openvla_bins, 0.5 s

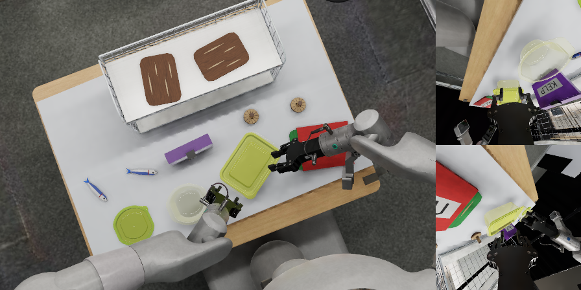R 145 38 1274, -75 27 60, -24 73 -64, 36. L 21 129 1290, 18 -21 96, -83 -55 4, 44. Camera 1378, 0 -8 -100

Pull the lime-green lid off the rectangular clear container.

118 144 130 157 145 97 126 128 128 128 128 128 128 158
